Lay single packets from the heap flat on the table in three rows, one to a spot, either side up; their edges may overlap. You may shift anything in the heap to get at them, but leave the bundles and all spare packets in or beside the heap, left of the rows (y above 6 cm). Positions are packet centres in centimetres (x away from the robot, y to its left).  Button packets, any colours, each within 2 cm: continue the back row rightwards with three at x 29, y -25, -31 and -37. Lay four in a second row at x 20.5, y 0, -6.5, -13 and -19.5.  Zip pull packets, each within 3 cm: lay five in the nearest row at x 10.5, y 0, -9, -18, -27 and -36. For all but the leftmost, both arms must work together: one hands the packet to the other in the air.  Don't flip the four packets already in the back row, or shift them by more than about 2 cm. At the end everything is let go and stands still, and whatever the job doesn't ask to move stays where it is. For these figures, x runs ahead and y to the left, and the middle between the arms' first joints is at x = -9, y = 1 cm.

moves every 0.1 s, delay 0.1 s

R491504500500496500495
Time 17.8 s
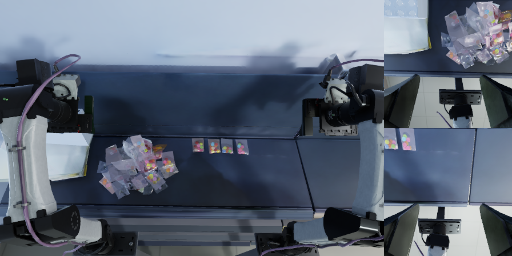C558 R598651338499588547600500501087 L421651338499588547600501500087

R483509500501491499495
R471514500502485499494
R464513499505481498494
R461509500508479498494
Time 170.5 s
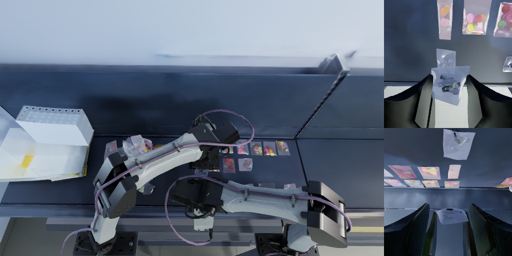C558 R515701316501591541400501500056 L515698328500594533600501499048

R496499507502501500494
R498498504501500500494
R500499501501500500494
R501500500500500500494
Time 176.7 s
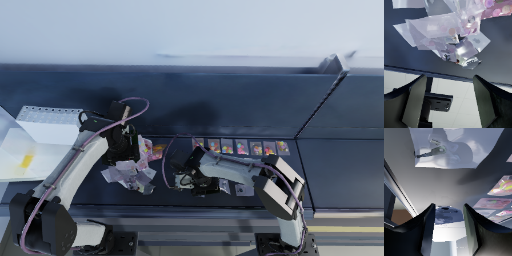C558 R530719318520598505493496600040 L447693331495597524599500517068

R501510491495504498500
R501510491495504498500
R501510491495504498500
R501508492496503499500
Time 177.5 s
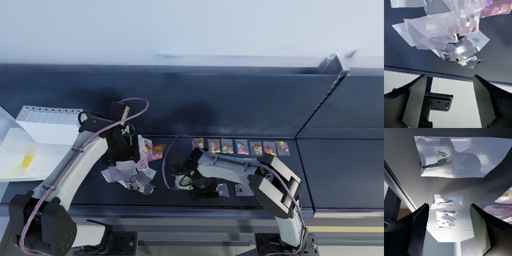C558 R530722316521598501497500600059 L447694330496597524599500516068

R502499499
hold
hold
hold
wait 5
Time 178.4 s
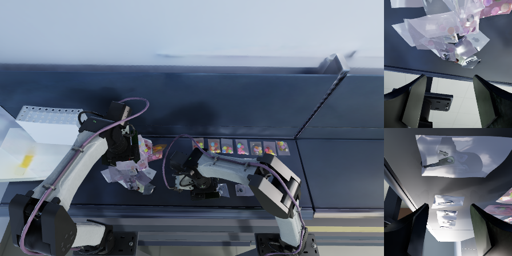C558 R530722316522598500497500600060 L447694330496597524599500516068

hold
hold
hold
R499490501
R500480501
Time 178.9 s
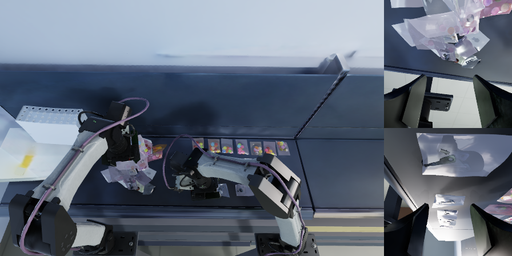C558 R530722316522597500497501600060 L447694330496597524599500516068

R505469502500503502500
R510460503501505504500
R522460505501510506500
R530460507503513508500
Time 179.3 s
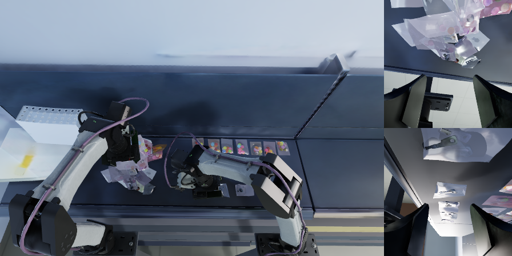C558 R534716316524597497500503600060 L447694330496597524599500516068

R537468506503516509500
R542478502502517508500
R541484501502517507500
R539486502503517508500
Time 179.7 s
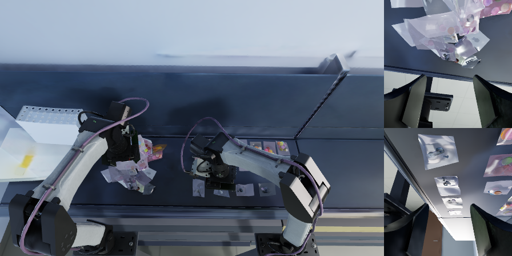C558 R547709318518598495518502598060 L447694330496597524599500516068

R537485504504516509500
R536486506505516510500
R535486507506516510500
R535488507506515510500
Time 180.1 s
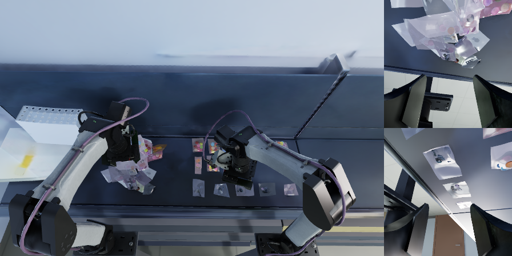C558 R562706319512599493538502592060 L447694330496597524599500516068

R534488508507514509500
R534489509507513509500
R535489509508512509500
R536489508508511508500
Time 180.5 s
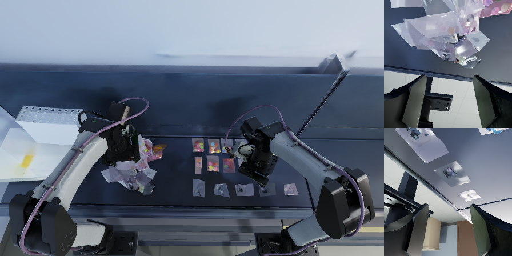C558 R575703320505600493557502582060 L447694330496597524599500516068

R536489508509511508500
R536489509509510507500
R536489509509510507500
R536489509509510506500
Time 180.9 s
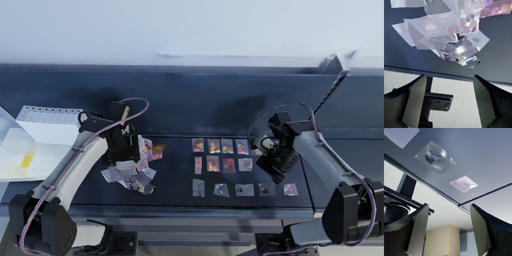C558 R589701321499600497571503570060 L447694330496597524599500516068

R537488509510510506500
R537486511511510505500
R537483513513510504500
R533482515513509503500
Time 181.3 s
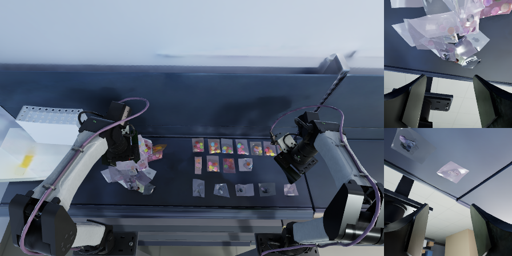C558 R602701321495600499583505556060 L447694330496597524599500516068

R525483515512505502500
R520485514511503501500
R517488513510503501500
R517489512509503501500
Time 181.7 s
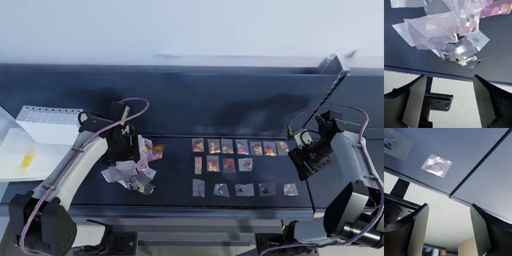C558 R609698322493600506588503548060 L447694330496597524599500516068

R516490512508502501500
R512491512508501500500
R510492511507500500500
R510492511507500500500
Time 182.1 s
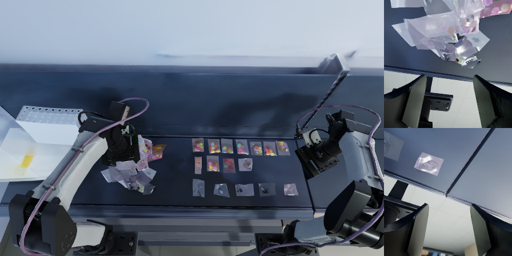C558 R613697323493599508590503543060 L447694330496597524599500516068

R511492512507500500500
R512492512507501500500
R510492511507500500500
R507493510507499499500
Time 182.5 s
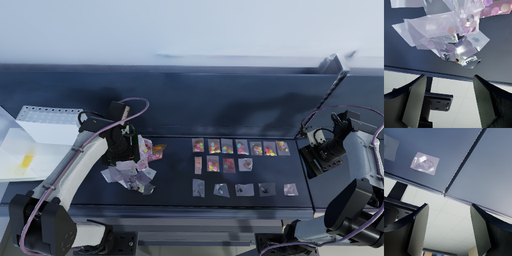C558 R616697323492599510592503540060 L447694330496597524599500516068

R504493510506498499500
R503493511506497499500
R503493510506497499500
R503493510506497499500
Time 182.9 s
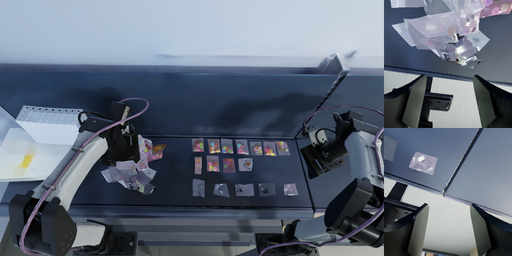C558 R617696323492599510592503540060 L447694330496597524599500516068

R503494509505498499500
R503496507505499499500
R502497506504500499500
R502498505503500499500
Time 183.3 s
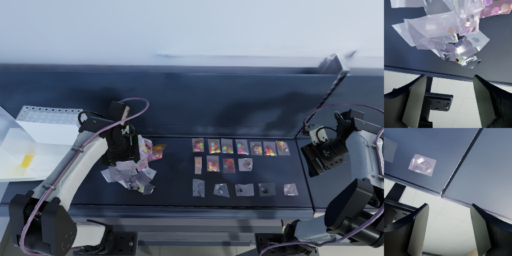C558 R617695324491599512591503542060 L447694330496597524599500516068

R502498505503500499500
R502498504503500498500
R502498503
R501498502
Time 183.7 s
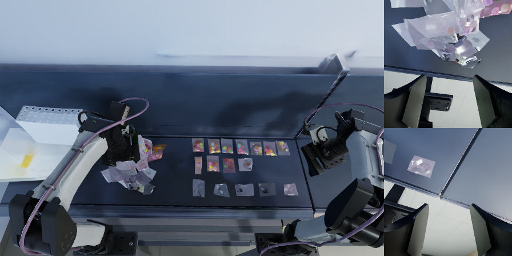C558 R617695325492599514591502542060 L447694330496597524599500516068

hold
hold
hold
hold
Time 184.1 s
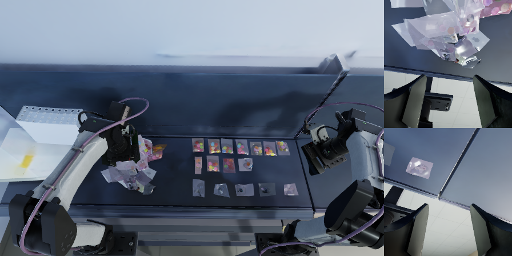C558 R617695326493599516591500542060 L447694330496597524599500516068

R500501498
R500501498
R500501498
R500501498
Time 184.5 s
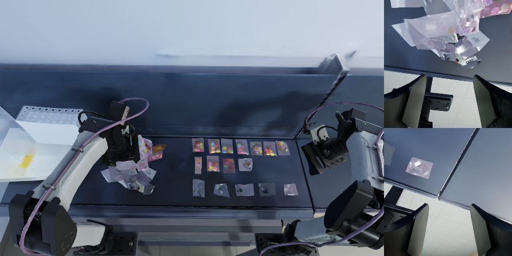C558 R617695326493598516591500542060 L447694330496597524599500516068

R500501498
R500501498
R500501498
R500501498
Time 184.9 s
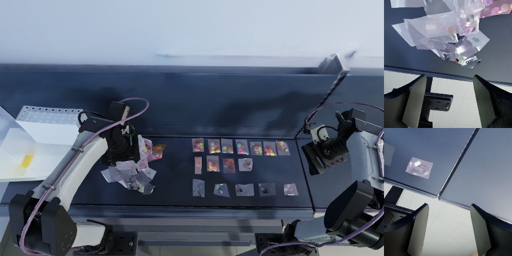C558 R617695326493598516591500542060 L447694330496597524599500516068

R500501498
R500501498
R500501498
R499501499
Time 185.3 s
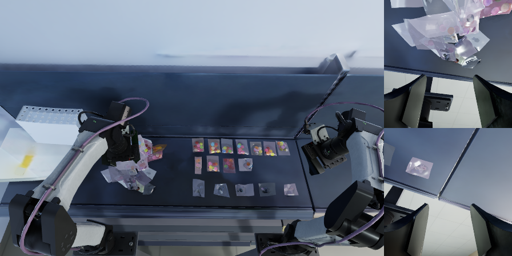C558 R617695326493598516591500542060 L447694330496597524599500516068

R499501499
done
